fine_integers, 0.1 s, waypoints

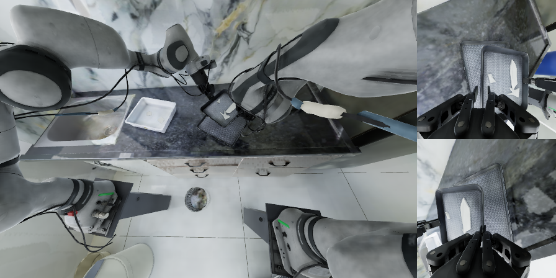R 493 -204 127, 25 34 -91, -54 -73 -42, 4. L 605 -37 141, -13 -43 -90, -55 -72 42, 28. Camera 61 -130 659, 45 12 -89, 13 -99 -7
49301,-20431,12735,-25807,8572,-1893,372,60473,-3718,14066,25564,-8066,83,2849

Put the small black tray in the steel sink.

49321,-20489,12787,-25905,8460,-1896,1,61033,-4238,13191,25642,-7878,405,2833
